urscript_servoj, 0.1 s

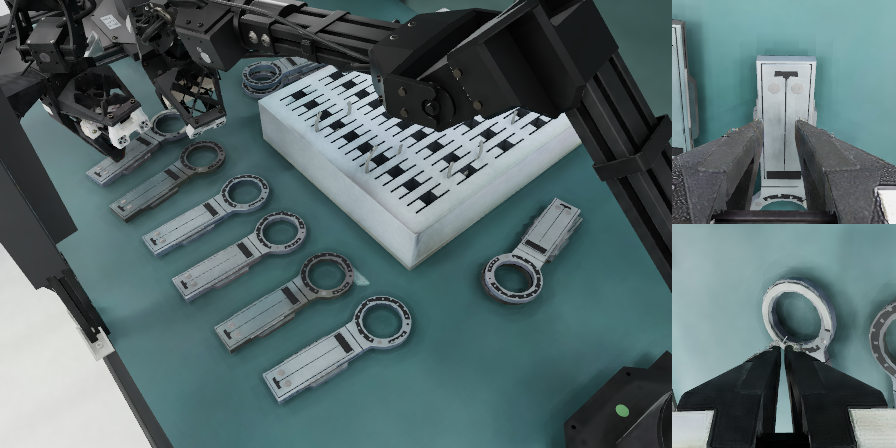R joints 12 48 -37 -12 47 110, -110 195 66, 3 54 -84, -4 -84 -54, 0. L joints -37 10 30 1 51 36, -205 193 34, 2 1 -100, -27 96 0, 16. Camera -301 -386 510, 39 51 -77, 79 -62 -1
servoj([0.2170, 0.8437, -0.6379, -0.2133, 0.8179, 1.9280]) # right
rq_move(255) # right
servoj([-0.6534, 0.1705, 0.5172, 0.0212, 0.8882, 0.6248]) # left
rq_move(194) # left

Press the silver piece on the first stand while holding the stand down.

servoj([0.2065, 0.9069, -0.7549, -0.2260, 0.8201, 1.9158]) # right
servoj([-0.6601, 0.1704, 0.5130, 0.0159, 0.8871, 0.6305]) # left
rq_move(195) # left
